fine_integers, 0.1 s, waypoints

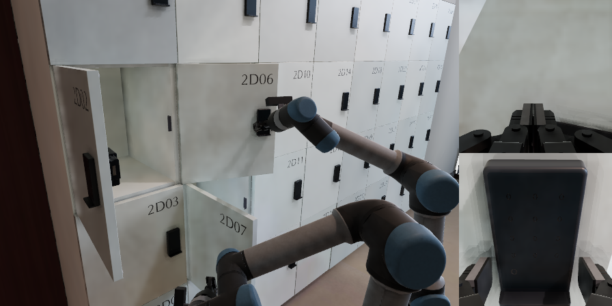R 462 107 627, 85 -34 -40, -37 -93 0, 59. L 286 497 203, 60 -67 -43, 29 -32 90, 1. Camera -333 959 888, 73 -62 -30, -65 -76 0
46178,10667,62715,24240,-4644,15822,5932,28565,49657,20335,19067,7300,4615,115

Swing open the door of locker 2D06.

46181,10606,62583,24216,-4736,15782,8480,28541,49645,20336,19086,7306,4667,5
